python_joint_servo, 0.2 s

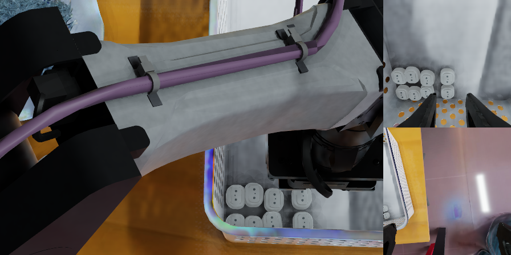R joints -12 75 90 -79 -6 -12, 273 -270 300, 45 1 -89, 2 -100 0, 90. L joints -47 118 89 -63 1 -63, 259 -51 66, -3 1 -100, 27 -96 -2, 26. Camera 25 -6 770, 33 10 -94, 29 -96 0
right.servo_j([-0.218, 1.303, 1.566, -1.384, -0.107, -0.214])
right.gripper.move(0.090)
left.servo_j([-0.822, 2.053, 1.556, -1.095, 0.013, -1.095])
left.gripper.move(0.026)

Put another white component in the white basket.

left.servo_j([-0.799, 1.982, 1.740, -1.352, 0.011, -1.185])
left.gripper.move(0.025)
